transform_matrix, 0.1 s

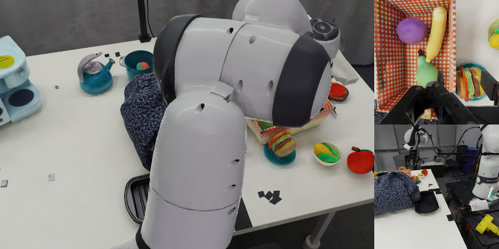R 485 -471 181, 24 -21 -95, -97 -12 -22, 53. Camera -175 33 965, 64 -17 -75, -25 -97 0
matrix: 0.073 -0.969 0.238 0.485 -0.970 -0.124 -0.208 -0.471 0.231 -0.216 -0.949 0.181; gripper: 0.053

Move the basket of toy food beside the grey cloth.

matrix: 0.072 -0.969 0.238 0.486 -0.970 -0.124 -0.210 -0.473 0.233 -0.216 -0.948 0.179
